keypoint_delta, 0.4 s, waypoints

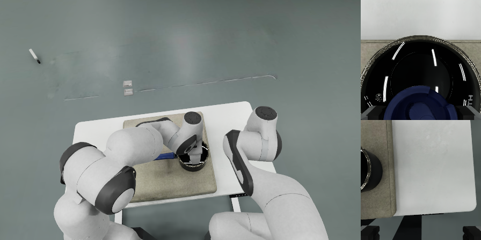R 265 876 407, 0 100 -1, 100 0 5, 78. L 37 1000 476, 2 100 0, 10 0 -99, 65. Camera 1177, -2 84 54, 100 2 0

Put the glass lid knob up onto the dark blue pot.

R500500500 L501498499499500486496501512
